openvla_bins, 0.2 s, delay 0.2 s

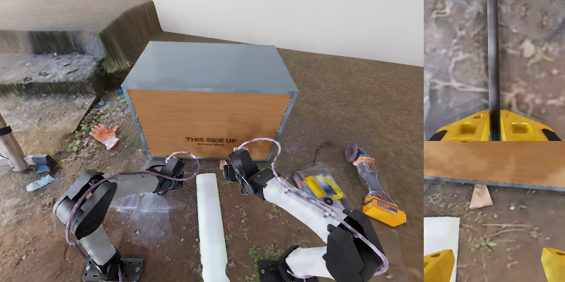R 108 119 774, -7 -5 100, 100 -7 7, 72. L -170 194 884, 4 20 98, 100 2 -4, 9. Camera 807, 0 -67 -74

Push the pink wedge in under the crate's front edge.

128 128 128 128 128 128 195 126 134 120 132 129 127 0
